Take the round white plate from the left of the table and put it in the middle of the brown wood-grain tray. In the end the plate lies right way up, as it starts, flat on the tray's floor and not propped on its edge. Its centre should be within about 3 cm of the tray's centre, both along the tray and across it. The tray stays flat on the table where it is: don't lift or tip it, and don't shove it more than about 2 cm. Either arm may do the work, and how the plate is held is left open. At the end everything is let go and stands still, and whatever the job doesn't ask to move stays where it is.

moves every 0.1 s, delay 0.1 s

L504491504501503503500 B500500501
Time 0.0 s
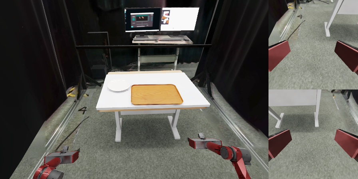C534 R603698385498569572600501502092e611659254 L392706371498567574600498504092e390661238 E500534

R502500501 L508484506501505506500
R502500501 L515470512502509511500
L520459517503512514500
L524449521504515517495
L527445523504516519495
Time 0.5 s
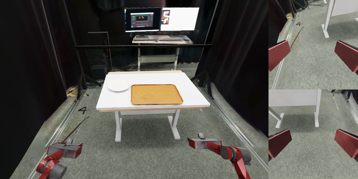C534 R603698385498569572600501502092e611659254 L401688378499563578597519486089e387660247 E500534

L527443524505517519495
L527442525505517519500
L527443525505516519495
L527442525505516519500
L527444525505517519500
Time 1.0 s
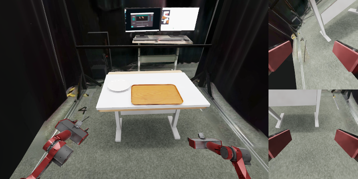C534 R603698385498569572600501502092e611659254 L416658391503556583575553461083e380653269 E500534

L527445526505517519500
L526451529505516519494
L525455531505516518494
L525464535505517519495
L525468539505517519500
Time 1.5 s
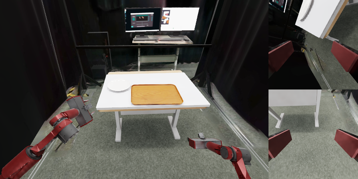C534 R603698385498569572600501502092e611659254 L430633407511551585537577449076e376636295 E500534

L527476548505516519495
L530482556505516518500
L526493553504514516500
L521499548504512513500
L513503534502508509500
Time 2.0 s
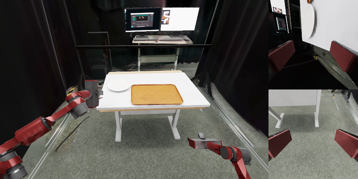C534 R603698385498569572600501502092e611659254 L443627433519549585495587451072e378617314 E500534

L508504521501504506500
L504502510501502503500
L501501503
L499502501
L499502500e504504498
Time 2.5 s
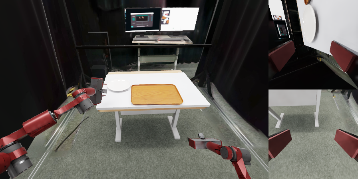C534 R603698385498569572600501502092e611659254 L446628438520549585489587452072e381612318 E500534

L499502500
hold
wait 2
B503497500
B506494500
B510490500
